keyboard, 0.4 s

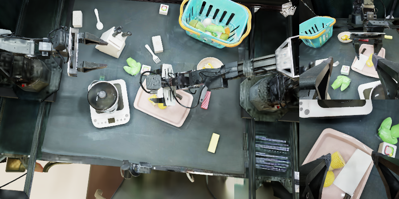R 15 880 228, -64 77 4, -7 -11 99, 70. L -143 715 304, 98 21 1, 1 1 -100, 71. Camera 953, 1 98 21, 100 -1 0

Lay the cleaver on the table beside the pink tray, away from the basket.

R> d8 r18 k3 e3 l4 x44
